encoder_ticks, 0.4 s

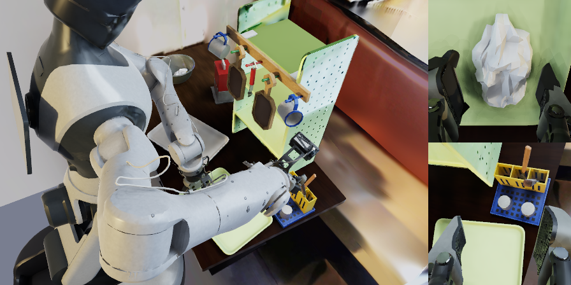R joints 120 -33 -132 -125 27 -9 12, 399 -363 315, 69 36 -63, 27 -93 -23, 65. L joints 30 -95 10 -84 37 14 -68, 209 -150 17, 4 -21 -98, -99 -16 -1, 64. Camera -40 -735 1077, 31 57 -76, 88 -47 0
3414,1675,544,630,2361,1946,2187,65,2389,967,2161,1091,2470,2206,1279,64

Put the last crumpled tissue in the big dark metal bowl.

3414,1675,544,630,2361,1946,2187,66,2392,963,2162,1097,2468,2205,1280,0
